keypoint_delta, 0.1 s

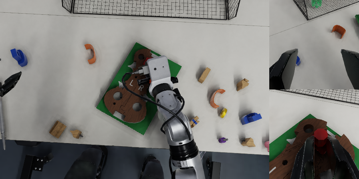R 45 760 253, -23 48 84, 96 -1 27, 16. L -304 651 205, 45 50 73, 85 1 -53, 59. Camera 823, 0 97 23, 100 0 0

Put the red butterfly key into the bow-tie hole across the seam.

R500505500514499504484500496 L500500500504500497496500502
